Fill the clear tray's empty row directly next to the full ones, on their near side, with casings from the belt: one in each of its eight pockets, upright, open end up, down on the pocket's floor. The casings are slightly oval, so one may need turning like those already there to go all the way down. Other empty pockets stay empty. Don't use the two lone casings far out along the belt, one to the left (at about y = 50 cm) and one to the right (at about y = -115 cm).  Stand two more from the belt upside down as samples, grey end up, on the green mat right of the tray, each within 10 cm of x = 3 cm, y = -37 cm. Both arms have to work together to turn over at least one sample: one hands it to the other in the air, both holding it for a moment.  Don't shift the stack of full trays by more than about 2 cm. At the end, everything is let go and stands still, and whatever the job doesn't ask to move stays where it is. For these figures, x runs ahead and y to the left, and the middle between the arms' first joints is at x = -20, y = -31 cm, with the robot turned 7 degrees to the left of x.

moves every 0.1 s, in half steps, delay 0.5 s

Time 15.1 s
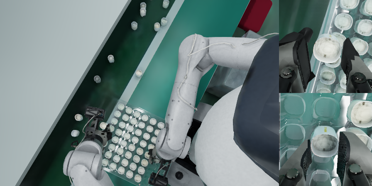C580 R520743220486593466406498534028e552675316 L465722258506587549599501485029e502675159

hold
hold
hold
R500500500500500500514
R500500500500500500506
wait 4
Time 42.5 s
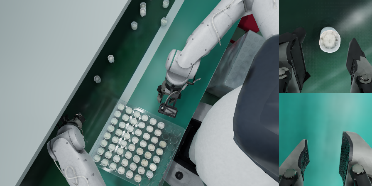C580 R529733286488592462406502534034e593652361 L429737266480590538586497551041e490670177

R501502654498504502500 L504500504498458498500e514518533
R503504652 L506500506498458496500
R501506652498504502500 L502500504496458496500
R503506658 L500498504496458496500
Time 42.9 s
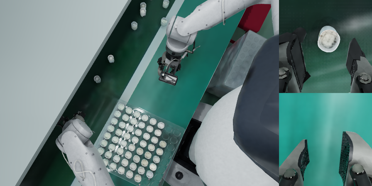C580 R530733315487590459406502534034e608644364 L429737265471592528565497576041e492673180

R501506664500502500500e434472506 L500496506498458498500
R499508652500502500500 L498498504498456498500
R501516622500500500500 L500498504498462498500e515508551
R501522596 L500498504496466498500e542524567
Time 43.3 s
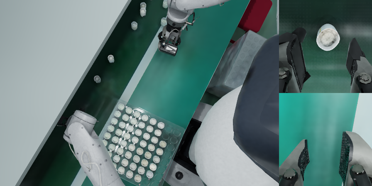C580 R530734343485588456406502535034e609640364 L429737264466593516538498593041e494676186

R505526558500500498500 L504502506500476496500
R502524532 L510506507502484494500
R501516512 L502502498500492498500
R502508504e482502495 L504500502
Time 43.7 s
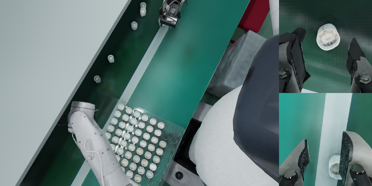C580 R531735372483587454406501535034e597635365 L429737263465594503507500600041e495676194

R502504498
hold
hold
hold
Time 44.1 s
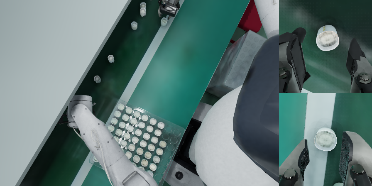C580 R531738383483587453407501536034e587639363 L429737263466594497493501600041e501679203

hold
hold
R498512500500500500510 L500518500
R496522500498500502510 L498534498498502500500
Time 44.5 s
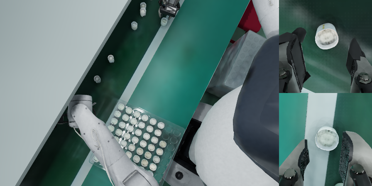C580 R532739384484587454407502536034e585640363 L430737263467594497492501600041e501679203

R498530498498498500507 L504540498
R500530498 L504532500e529512526
R500522496 L502522500e531512526
R502516498 L506518502
